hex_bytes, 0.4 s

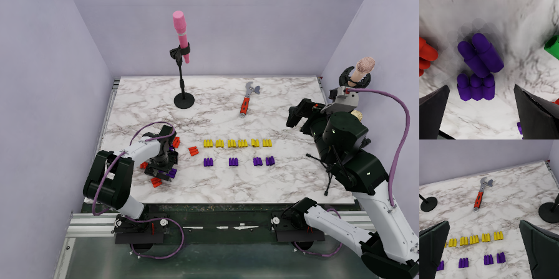R 291 544 420, 3 15 99, 98 18 -6, 87. L -165 931 386, -8 100 3, 28 -1 96, 77. Camera 947, 0 86 51, 100 0 0

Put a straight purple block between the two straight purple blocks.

8008008008008008000007F480080A8007F08021D2
